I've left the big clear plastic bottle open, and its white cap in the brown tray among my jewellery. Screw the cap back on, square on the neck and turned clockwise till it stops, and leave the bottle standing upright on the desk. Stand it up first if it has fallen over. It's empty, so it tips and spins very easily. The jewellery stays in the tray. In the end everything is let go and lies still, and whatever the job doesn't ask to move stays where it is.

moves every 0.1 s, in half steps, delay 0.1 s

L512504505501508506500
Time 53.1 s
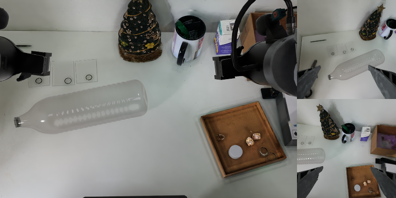C562 R547635340488583555598503518082e598570240 L452635339508583555599500486083e414565235

L523508512501518511500
L552522528500540525500
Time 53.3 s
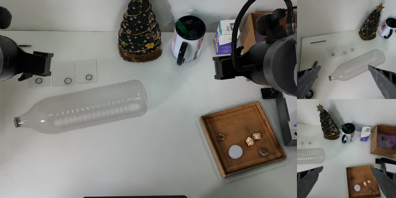C562 R547635340488583555598503518082e598570240 L453636340508583556598503482083e414564236

L574534538502558536500e521478594
L590546541500574546500
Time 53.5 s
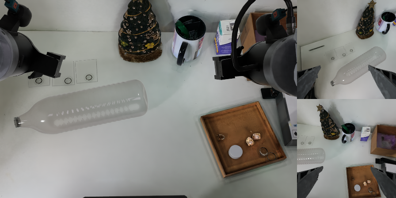C562 R547635340488583555598503518082e598570240 L458637344508583556593514466083e414563243

L588550542503584554500
L580552535503586554494
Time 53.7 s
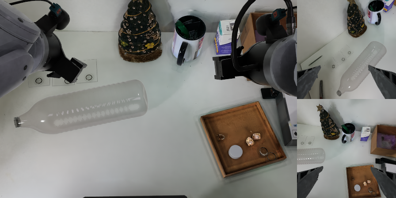C562 R547635340488583555598503518082e598570240 L467641348508583555576531442083e417561254

L567554529500586553494
L549552521502588552495
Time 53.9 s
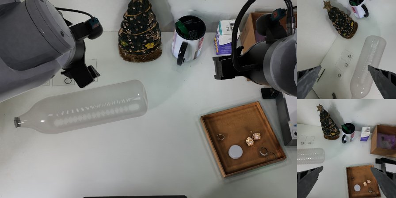C562 R547635340488583555598503518082e598570240 L474646352509584554546544423079e420562264

L537550516504588553500e556488542
L517548506504586553500e558482522
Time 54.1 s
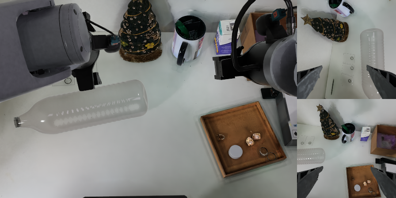C562 R547635340488583555598503518082e598570240 L479651354510585552509551415076e425561270

L502546503505586554500
L485546497504586553500
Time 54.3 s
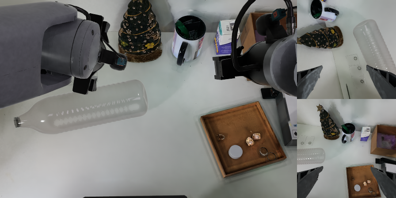C562 R547635340488583555598503518082e598570240 L481655355510585551471552420076e430560272

L477548488503586551500
L461546480503586551494
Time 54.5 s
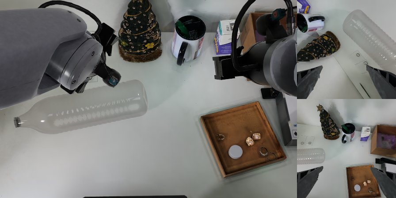C562 R547635340488583555598503518082e598570240 L480659355511586550437545436076e433559273

L456542479505588550494
L443542472507586549495e517488481
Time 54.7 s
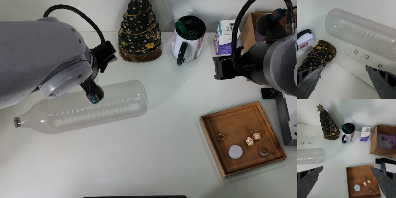C562 R547635340488583555598503518082e598570240 L476664354511587548413532463072e435558272

L433542467506586547500e512490480
L417542459505586550500
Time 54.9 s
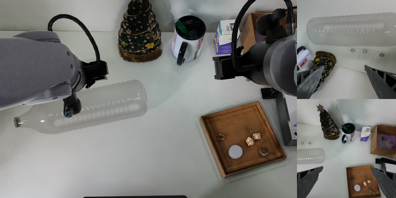C562 R547635340488583555598503518082e598570240 L471668351511587548401516495069e436557271

L411540456506588547500
L402540448506590547500
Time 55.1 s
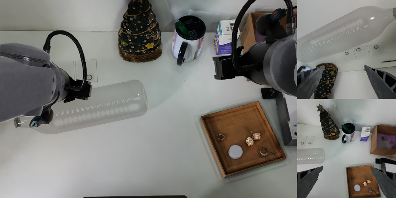C562 R547635340488583555598503518082e598570240 L463672348511588547404498526069e436557269

L390542443507594549500
L379544435505596550495
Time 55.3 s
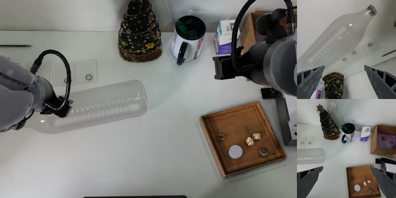C562 R547635340488583555598503518082e598570240 L455675344511588546417483552069e434557267

L370544429505600550495
L382558441504586544495
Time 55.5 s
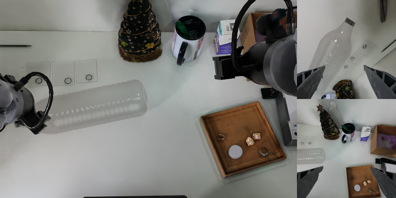C562 R547635340488583555598503518082e598570240 L445678340511588546438470572066e433557266

L397574452500574537500e498520561
L438570471496542521500e495526569
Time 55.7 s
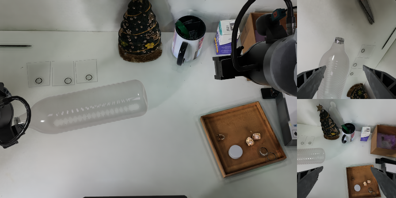C562 R547635340488583555598503518082e598570240 L436682337511588546465460585063e432557268

L475552493495508507500
L498524505
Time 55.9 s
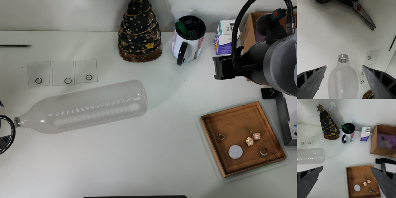C562 R547635340488583555598503518082e598570240 L430689334511590543477460589063e432560274

L503510501
hold
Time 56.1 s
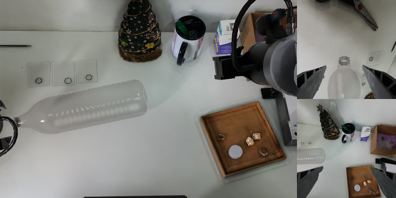C562 R547635340488583555598503518082e598570240 L430691335511590543477460589063e431561277

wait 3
L500510504
L500520509500502500500
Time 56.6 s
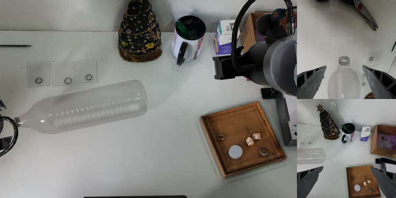C562 R547635340488583555598503518082e598570240 L430691335510590543477460589063e431561277

L504540516499502498491
L507554521499502498491
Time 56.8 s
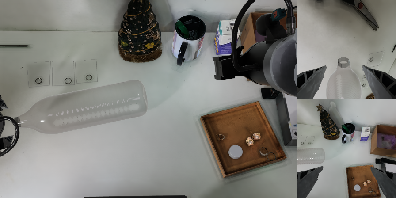C562 R547635340488583555598503518082e598570240 L430694336511590543478460589061e430563280

L506548515499502498493
L505534509
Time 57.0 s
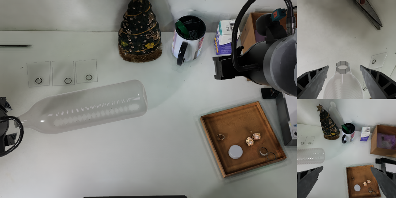C562 R547635340488583555598503518082e598570240 L431699339511590543478460589054e428567285

L502516503500502500460
L500506500500502500460
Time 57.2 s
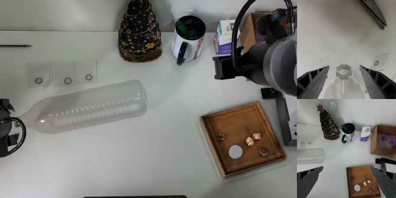C562 R547635340488583555598503518082e598570240 L431701339512590543478460589045e427569287

L500500500500500500461
L500500500500500500476
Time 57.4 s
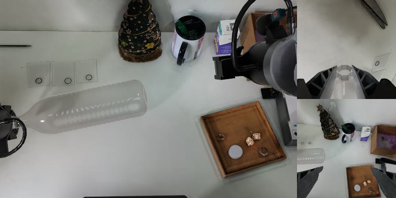C562 R547635340488583555598503518082e598570240 L431702339512590543479460589025e427569288

L500500500500500500476
L500500500498500501476
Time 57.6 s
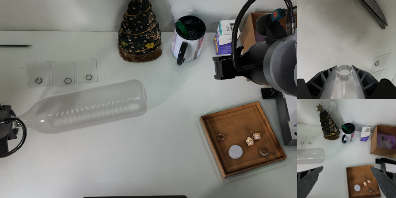C562 R547635340488583555598503518082e598570240 L431702339512590543479460589025e427569288

hold
hold
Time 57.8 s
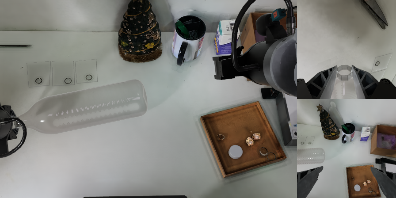C562 R547635340488583555598503518082e598570240 L431702339512590543479460589025e427569288

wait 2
R496506505499498498500 L502488503502502503490
R493510508498496497500 L504474507502504508490
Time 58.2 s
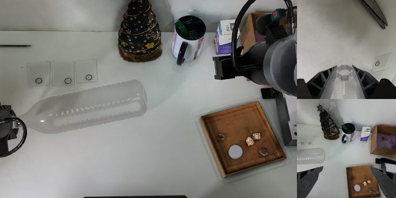C562 R547635340488583555598502518082e598570241 L431701340511590543479460589025e428569287

R485522522493490492500 L515444526513518515490
R478532531491484489500 L525422548523532524490
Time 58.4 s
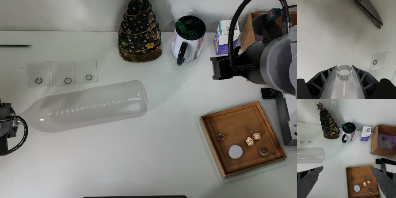C562 R546636342488583554598501521082e598569243 L432698341509589544484458589025e431567286

R472554539487476485492e466472586 L540410562533542530490
R467566544484470479492e457476602 L553408569539550533490
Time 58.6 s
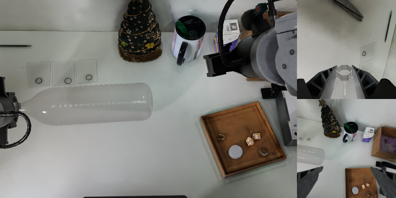C562 R543639345488585551596497528081e596567250 L434690346507586551499449586025e436563283

R477580536481462474490 L562408561541552532490
R479586528478456473494 L566406557541550532490e576478471
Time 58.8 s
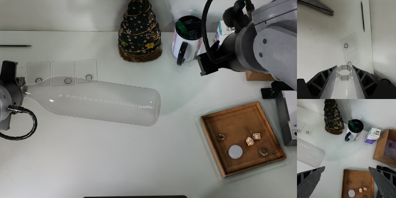C562 R541646350490589545591490540074e592565260 L440681353508578562522438576025e442560280

R491586512477454476491 L572402547542548534490e578480467
R498582501479450480494 L575402540542546534490
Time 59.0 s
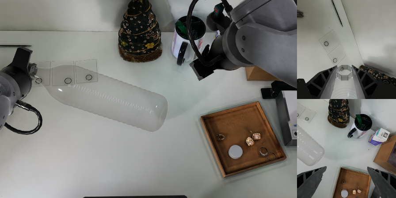C562 R539654352492592537582484555069e591567271 L447671359511569571541432560025e449558277

R512576484481450483492e494518547 L579402531541546532490
R519572473479452484495e483502530 L583402525542546534490
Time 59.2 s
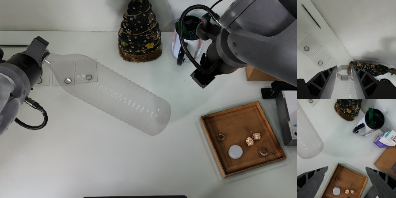C562 R540661352493595530568483571064e591570277 L455661363516559579558430541025e456556273

R535566464482450480492 L587404515542544534490
R536564459484448484495 L590408509542544534490
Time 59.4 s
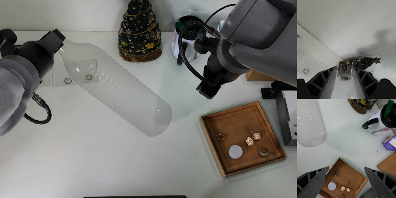C562 R542668349495597523552483584060e590571280 L463651366523549584572433520025e461555269

R542562444482448489493e492496502 L595414502544546537490
R545560438482450489495e489490497 L598420495543546540490
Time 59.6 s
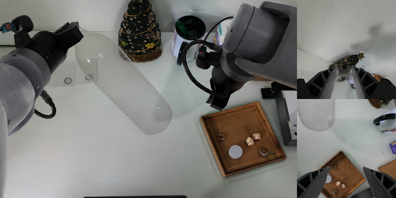C562 R546674345496599517534486593056e590571281 L473642366531539587581442497025e467555265

R556552436484452488494 L601436484541544541490e530500464
R552550434484452493500 L603446479541542541490e523502468
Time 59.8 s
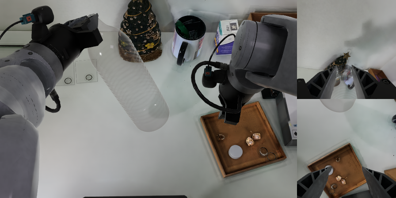C562 R551680339497599510515490598052e590571281 L483635366540531586587457475025e472555262

R551548437485456494495 L602466473539540537490
R548550438488460495500 L598486470539538540490
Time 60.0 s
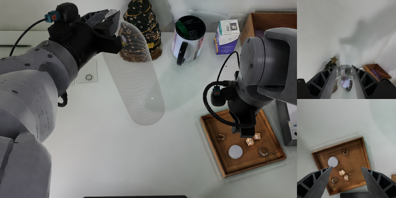C562 R557685333499600505497495600049e591571280 L493630363549524584587475457025e475556259

R531550457492476498500 L569512475525526532490
R515552473495488498500 L543526483514516520490e508506514
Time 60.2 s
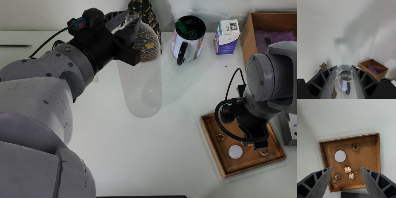C562 R561690328500600502484498599046e592572280 L502629361556521580583492445025e480557258

R505540488497494499500 L518524492507508508490e485498522
R501530490 L505522497
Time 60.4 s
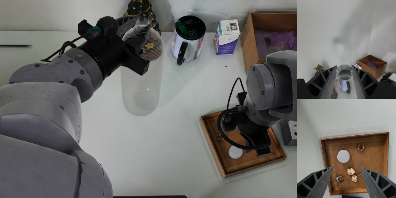C562 R562694326501600501481499598046e592573282 L506631359558521579580500440025e481558259

R500514496 L500514500497500499540
R499506498 L498506501498498501540
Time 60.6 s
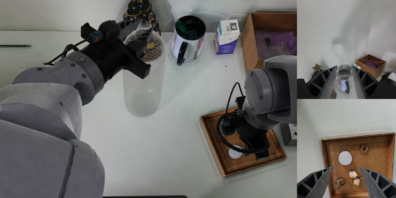C562 R562697325500600500480500598046e592574283 L506633359559520578580500440028e480558261

L499504498498498501538
L501502497500500500518
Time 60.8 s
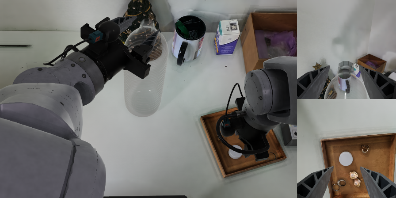C562 R562697325500600500480500598046e592574284 L506633359558521578580500440058e480558262

L499500498500500500505
hold
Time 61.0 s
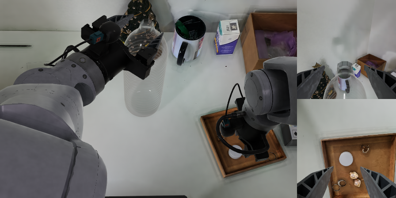C562 R562697325500600500480500598046e592574284 L506633359559521578580500440068e480558261

hold
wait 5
R502510499 L502516503498502501513
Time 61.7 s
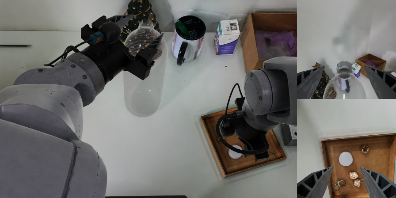C562 R562697325500600500480500598046e592575284 L506633359558521578580500440069e480558262

R501522497 L504532507497504502513
R502544495 L507542508497506502507
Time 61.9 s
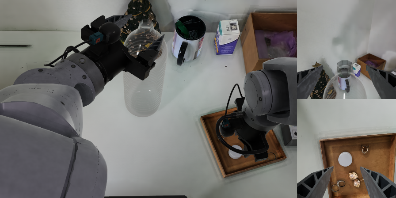C562 R562699325500600500480500598046e592575285 L506635359559522578580500440078e480559263

R501560493 L507542508497506502500
R501554490 L505528504
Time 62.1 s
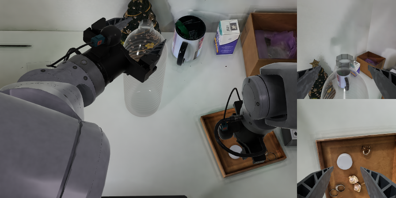C562 R562703325500600501480499598046e592577287 L507639360560523576578500438081e481560267

R501538493 L502510503
R501518497498500501473 L501502502501500502472
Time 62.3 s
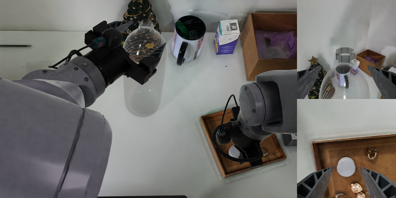C562 R562708325500600500480500598046e592580290 L507641360561524576578499438081e481561270

R501506497498500501473 L503502501501500502472
R499502498500500500484 L502502499500500500484
